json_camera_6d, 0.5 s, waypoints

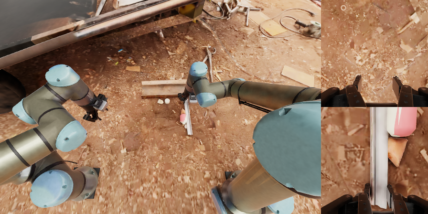R 173 -35 842, 1 43 90, -100 1 0, 31. L -306 36 670, 1 44 90, -35 84 -41, 56. Camera 759, 0 -44 -90
{"right": {"position": [0.173, -0.035, 0.842], "rotation": [0.008, 0.904, -0.427, -1.000, 0.010, 0.003], "gripper": 0.031}, "left": {"position": [-0.306, 0.036, 0.670], "rotation": [0.935, 0.317, -0.159, -0.355, 0.842, -0.407], "gripper": 0.056}}

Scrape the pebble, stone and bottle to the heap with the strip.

{"right": {"position": [0.118, -0.026, 0.838], "rotation": [-0.229, 0.883, -0.409, -0.973, -0.203, 0.106], "gripper": 0.000}, "left": {"position": [-0.306, 0.036, 0.669], "rotation": [0.935, 0.318, -0.159, -0.355, 0.842, -0.406], "gripper": 0.056}}
